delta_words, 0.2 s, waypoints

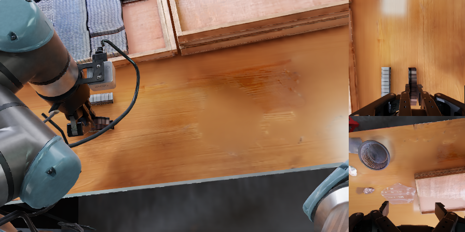R 379 301 353, 1 88 48, -100 0 2, 87. L -231 664 289, -1 100 0, 10 0 -99, 17. Camera 713, -8 91 40, 100 9 0

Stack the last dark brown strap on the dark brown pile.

R open 1 L right 1 down 17 tipaway 0 close 10
